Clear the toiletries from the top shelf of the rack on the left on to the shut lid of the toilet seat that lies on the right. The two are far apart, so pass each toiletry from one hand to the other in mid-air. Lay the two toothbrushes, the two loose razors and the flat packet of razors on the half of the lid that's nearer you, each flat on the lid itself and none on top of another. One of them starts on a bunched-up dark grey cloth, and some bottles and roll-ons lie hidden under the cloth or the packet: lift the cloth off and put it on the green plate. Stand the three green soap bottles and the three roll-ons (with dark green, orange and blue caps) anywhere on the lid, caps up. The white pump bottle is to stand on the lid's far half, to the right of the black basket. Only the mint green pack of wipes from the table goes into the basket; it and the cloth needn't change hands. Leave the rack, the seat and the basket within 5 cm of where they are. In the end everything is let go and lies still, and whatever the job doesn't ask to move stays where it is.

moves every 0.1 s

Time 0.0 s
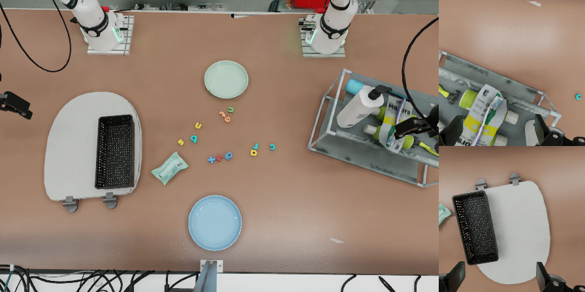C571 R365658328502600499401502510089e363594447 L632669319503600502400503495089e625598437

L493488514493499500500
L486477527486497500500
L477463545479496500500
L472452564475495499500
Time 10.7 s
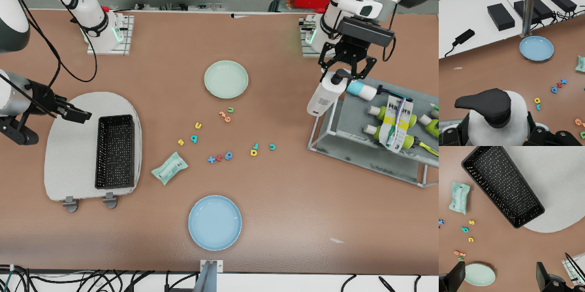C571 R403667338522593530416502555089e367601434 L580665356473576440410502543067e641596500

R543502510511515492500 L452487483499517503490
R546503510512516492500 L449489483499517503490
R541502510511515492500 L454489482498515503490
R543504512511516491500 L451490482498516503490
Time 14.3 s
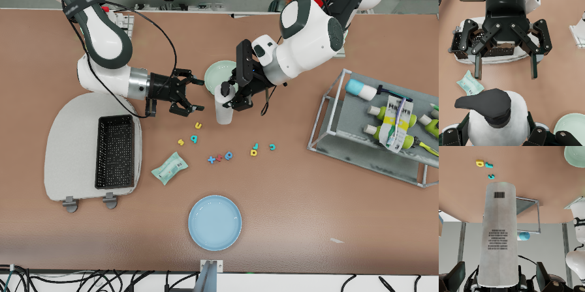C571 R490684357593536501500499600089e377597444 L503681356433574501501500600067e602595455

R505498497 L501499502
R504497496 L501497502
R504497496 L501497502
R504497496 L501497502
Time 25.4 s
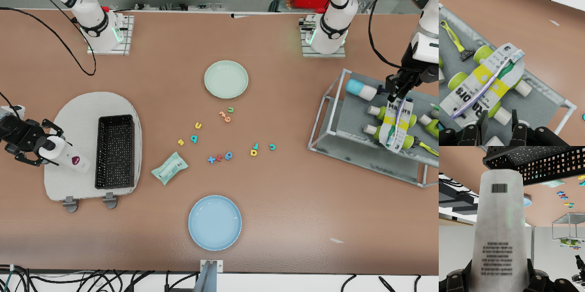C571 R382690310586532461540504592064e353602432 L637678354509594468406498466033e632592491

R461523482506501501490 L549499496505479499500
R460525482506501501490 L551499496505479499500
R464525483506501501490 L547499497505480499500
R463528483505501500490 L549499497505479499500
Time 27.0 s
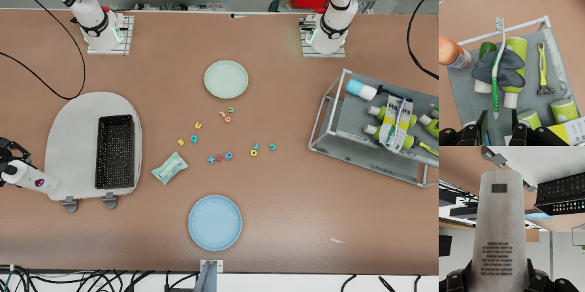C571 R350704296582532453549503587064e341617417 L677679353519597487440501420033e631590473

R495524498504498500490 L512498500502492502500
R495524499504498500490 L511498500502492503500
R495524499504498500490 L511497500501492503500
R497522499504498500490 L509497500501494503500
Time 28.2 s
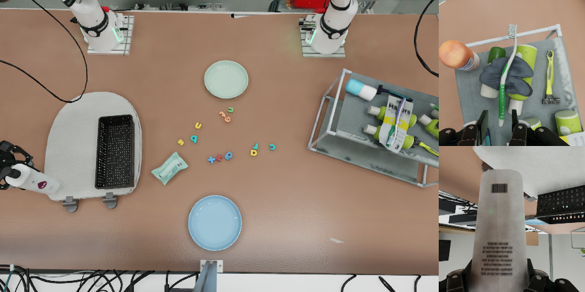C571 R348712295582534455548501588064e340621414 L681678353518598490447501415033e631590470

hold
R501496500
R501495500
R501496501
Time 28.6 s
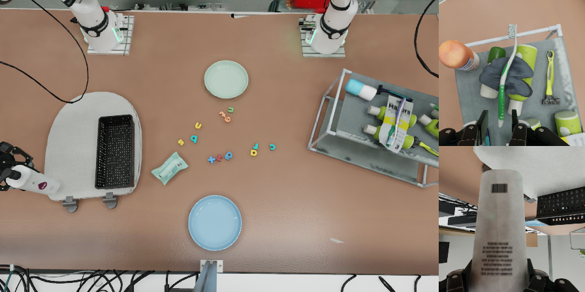C571 R348712295583534455548500588064e339622413 L681678352518598490447501415033e631590469

R501498502
R501499503
R501499503
R501499503
R501499502
R501499502
R499507504 L501512501499502500500
R497514505 L503522501
R495519505 L504530501499503499500
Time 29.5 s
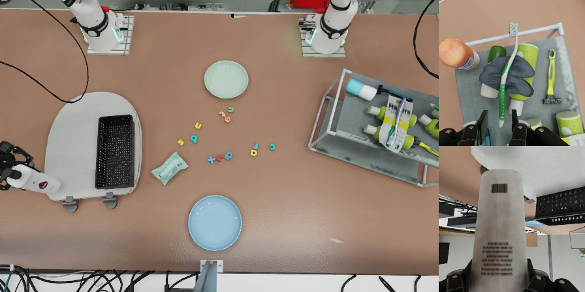C571 R348713295583534456548499588064e339622413 L681680353517598491447501415033e631590469

R495517503 L505527499499503499500
R498517500 L505526498499504499500
R500517497 L506522497498504499500
R502517495 L506520496498504499500
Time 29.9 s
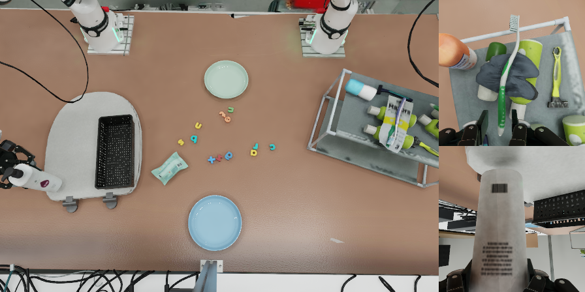C571 R347715297583534456548497588064e338623413 L681687353518598491447502415033e631590467

R502517494497499501490 L506518497498503499500
R501517494497500501490 L505517497498503499500
R499516493497500501490 L505515497498503499500
R498515492497500501490 L505514497498503499500
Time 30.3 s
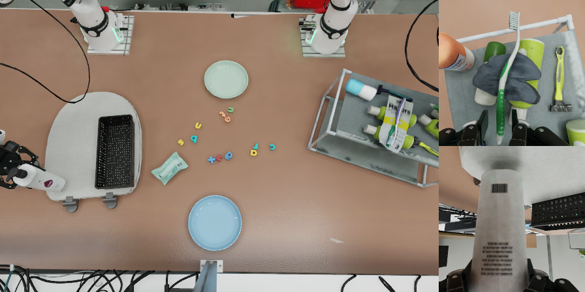C571 R349718297583534456547496588064e338624413 L682691352518598491447502415033e631590465

R498514491497501502490 L505514498498503499500
R498513491497501502490 L505513498498503499500
R498511490496501502490 L504510498499503500500
R498509491496500501490 L504507499499503500500
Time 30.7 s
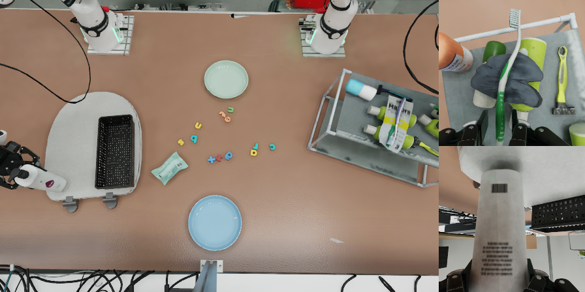C571 R349719297583535456548496588064e338624412 L683693352518598491447502415033e632590464

R497509491496500501490 L503505498498503500500
R497509491497501501490 L503504498498503500500
R496509491497501501490 L502504498498503500500
R497507491497501501490 L501504499499503500500
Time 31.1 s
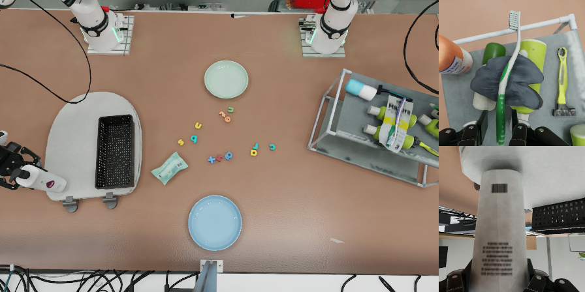C571 R349721297583535456547498588064e338625412 L684694352518598490446501416033e632590464

R497505492497501500525 L500503499499502500467
R498501493498501500525 L499502499499501500467
R499499495499501499525 L498501499500501500468
R500498498500501499519 L498500500500500500485
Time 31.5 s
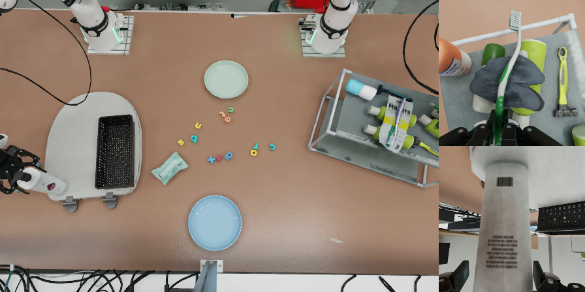C571 R348720294583534455548501588085e338627411 L684694352518598489445501417012e632590464

R500503503501500500507 L498499500500500500489
R501507506 L498499500500500500489
R501507506 L499499500500500500489
R501507506
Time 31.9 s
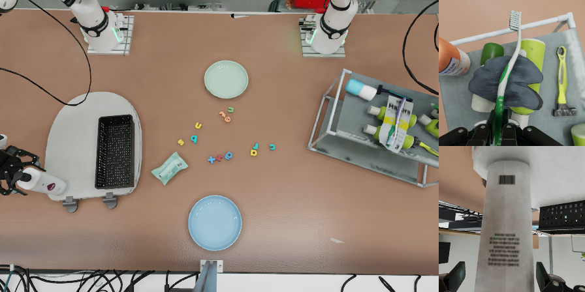C571 R348720294583533454548501588089e338627411 L683694352518598489444501417012e632590464

R501505505
R501503504
R500501502
hold
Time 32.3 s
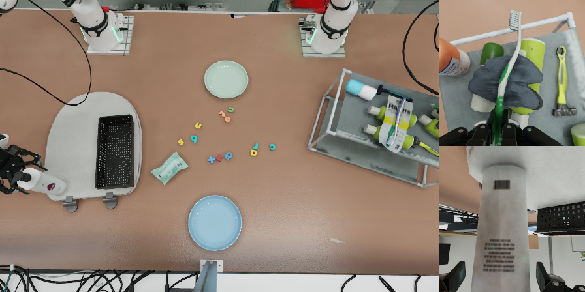C571 R348721295583534455548499588089e338627411 L683694352518598489444501417012e632590464

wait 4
R488494508 L497485500
R476488515 L494471500500502500490
R473486517 L493466501
R473474518 L479468503500507499490
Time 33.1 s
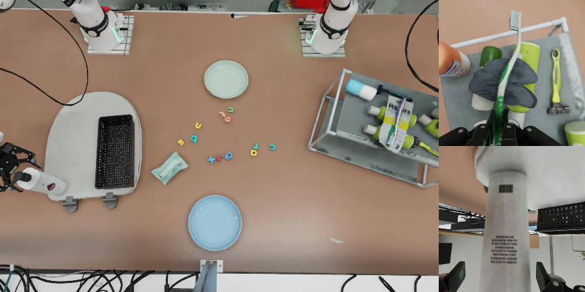C571 R342720297582533454549500587089e336626412 L683690351518598488444500417012e632590466

R478465518 L466474505500512499490
R482457517 L456481506500516499490
R491452514 L451487508500518498490
R498449512 L450492510500519498490
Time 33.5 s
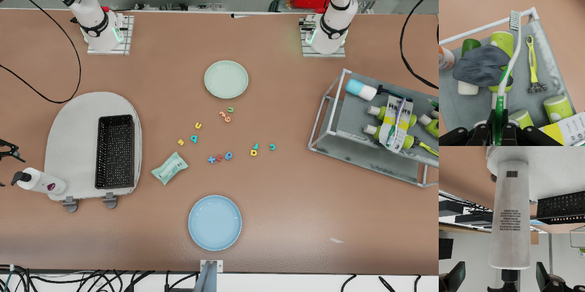C571 R335708299582533454549501587089e335621416 L671684349516597484433499426012e630590471

R504448511503499501500 L451494512500519498490
R507463510503499501500 L466496512500514498490
R517469513504498502500 L467496511499514498490
R527473515504497504500 L465496510499515497490
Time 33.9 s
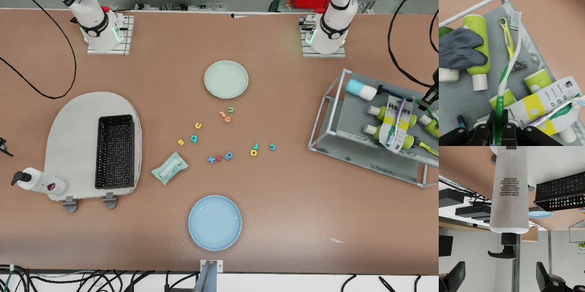C571 R336695301583533454548501588089e337615421 L659684350514597482423500437012e630590476

R536473516505496505500 L459496508498517497490
R544477517505495506500 L453496507498519497490
R548483518506495508500 L452496507497519498490
R550489519506496509500 L453496507497519498490
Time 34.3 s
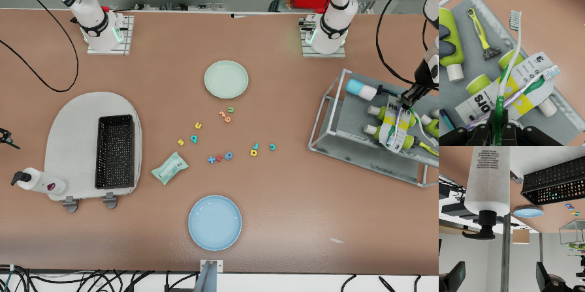C571 R348688304584538461542501591089e343609425 L645683350512597479413501451012e629590479

R537495516505498507500 L467497506497514498490
R537498516504498507500 L467498506498514499490
R538499517504497507500 L465499506498515499490
R543500518505496508500 L459499506497517499490
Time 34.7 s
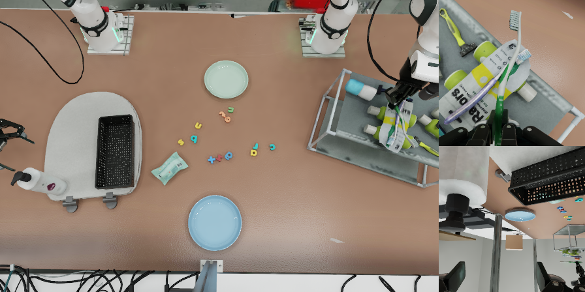C571 R359687308583543465539501592089e348605430 L634683350510597477407501464012e629590481

R534499515504497507500 L466499505497513500490
R536497515504497508500 L464499506497514500490
R538496516504497508500 L463499506497515500490
R542496518504497509500 L457500506497517500490
